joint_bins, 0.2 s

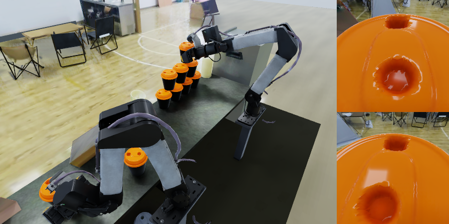R joints 6 72 50 -4 4 1, 405 -276 238, 90 3 -43, 4 -100 1, 73. L joints 53 106 27 46 35 20, 301 552 35, 87 20 -45, 23 -97 0, 93. Camera -196 606 663, 51 -61 -61, -77 -64 0

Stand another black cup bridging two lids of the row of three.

128 128 128 128 128 128 193 128 128 128 128 128 128 254
